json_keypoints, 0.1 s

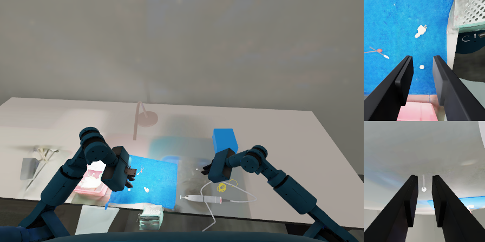R 503 -112 23, 24 55 -80, -92 40 0, 16. L 413 217 87, 0 -21 -98, -100 2 0, 23. Base. Camera 61 -1 770, 73 0 -69, 0 -100 -1
{"right": {"points": [474.3, -177.7, 118.7, 519.6, -118.9, 22.7, 486.4, -104.6, 22.6]}, "left": {"points": [412.9, 242.2, 204.7, 391.1, 217.6, 87.2, 434.5, 216.7, 87.4]}, "base": [0.0, 0.0, 0.000]}

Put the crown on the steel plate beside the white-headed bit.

{"right": {"points": [473.8, -176.2, 128.9, 519.6, -117.6, 33.0, 485.2, -102.9, 32.8]}, "left": {"points": [412.8, 242.0, 204.4, 391.1, 217.5, 87.0, 434.3, 216.6, 87.1]}}
